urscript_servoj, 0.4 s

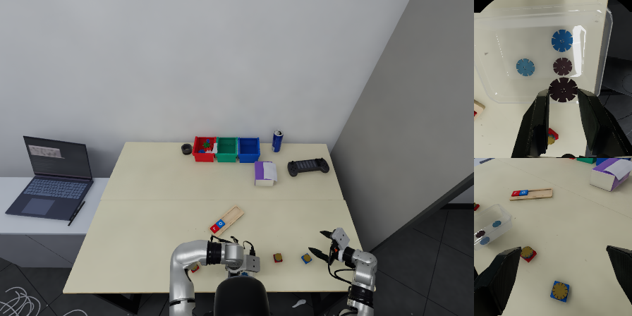R joints -11 -63 -23 17 32 27 78, 289 -289 157, 60 68 -41, 71 -69 -11, 84. L joints -100 26 -77 -11 -85 87 -4, 219 17 79, 4 -1 -100, -100 7 -4, 27. Camera -48 17 1029, 65 -2 -76, -3 -100 0
servoj([-0.1993, -1.0934, -0.4072, 0.2936, 0.5527, 0.4723, 1.3654]) # right
rq_move(0) # right
servoj([-1.7423, 0.4620, -1.3412, -0.1891, -1.4759, 1.5263, -0.0730]) # left
rq_move(171) # left

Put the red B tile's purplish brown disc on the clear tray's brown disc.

servoj([-1.6539, 0.4308, -1.4106, -0.1700, -1.4056, 1.4621, -0.0470]) # left
rq_move(189) # left
